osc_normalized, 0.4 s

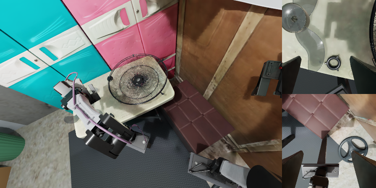R 279 -275 316, 47 0 -88, 0 -100 0, 87. L 102 498 180, 34 51 -79, 79 -61 -6, 87. Camera -7 -12 730, 37 35 -86, 35 -91 -22

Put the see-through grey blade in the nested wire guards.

[0.000, 0.000, 0.000, 0.000, 0.000, 0.000, -1.00, -0.154, 0.201, -0.134, 0.031, -0.032, 0.200, -1.00]
